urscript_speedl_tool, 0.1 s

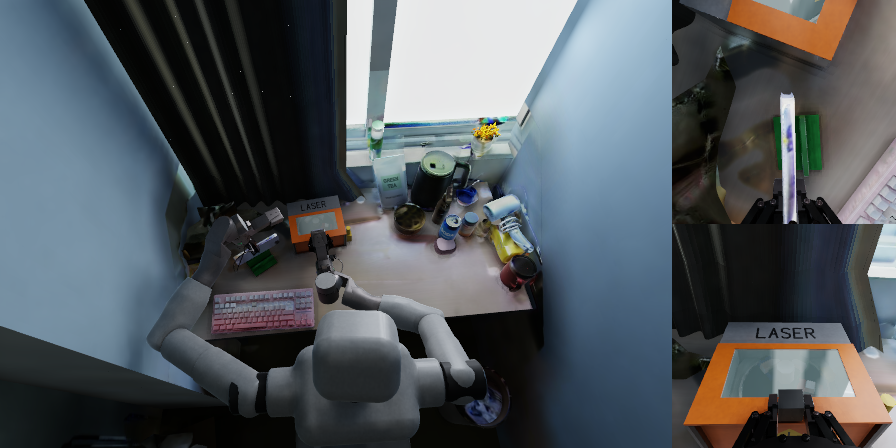R -90 1220 656, -16 34 93, 99 0 17, 24. L -311 1194 598, 8 97 24, 54 16 -83, 11. Camera 1335, -2 87 50, 100 2 0

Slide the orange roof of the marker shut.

speedl(in_tool([0.000, 0.000, 0.000, 0.00, 0.00, 0.00]), a=5) # right
rq_move(191) # right
speedl(in_tool([-0.010, 0.011, 0.000, -0.54, -0.01, -0.27]), a=5) # left
rq_move(255) # left
